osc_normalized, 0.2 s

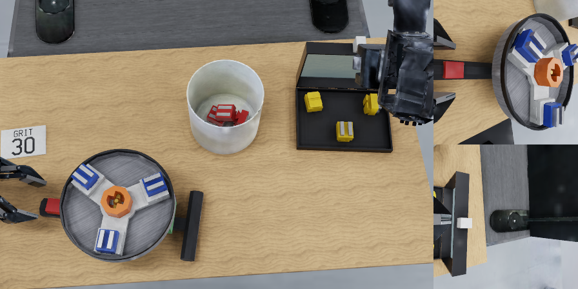R 543 -281 212, 66 -3 -75, -7 -100 -2, 0. L 386 272 81, -13 -70 -71, -98 18 1, 52. Camera 121 -14 895, 39 -3 -92, -7 -100 0

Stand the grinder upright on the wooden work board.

[0.022, -0.026, 0.000, -0.017, 0.036, -0.036, 1.00, 0.000, 0.000, 0.000, 0.000, 0.000, 0.000, 0.03]
